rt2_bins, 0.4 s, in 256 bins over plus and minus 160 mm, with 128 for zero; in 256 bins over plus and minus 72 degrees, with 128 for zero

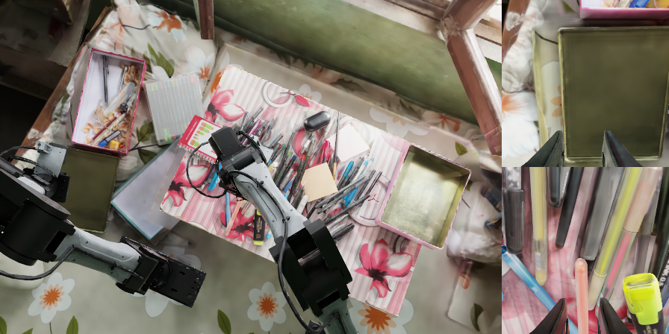R 256 127 57, -1 -1 -100, 0 -100 1, 22. L 94 577 20, 26 30 -92, 24 -94 -24, 27. Camera 111 49 1126, 18 8 -98, 40 -92 0

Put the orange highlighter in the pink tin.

0 128 130 107 127 128 128 199 128 126 127 128 128 128 182
